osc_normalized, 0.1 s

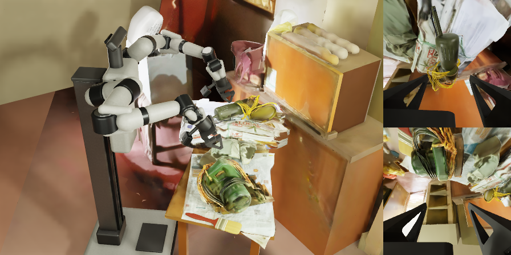R 432 -209 312, 52 22 -83, -32 95 4, 89. L 450 253 253, 26 31 -91, -45 88 17, 89. Camera 479 -1534 1276, -9 82 -56, 99 11 0

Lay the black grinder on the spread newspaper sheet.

[-0.033, -0.023, -0.049, -0.019, 0.026, 0.020, -0.98, 0.000, 0.000, 0.000, 0.000, 0.000, 0.000, -0.98]
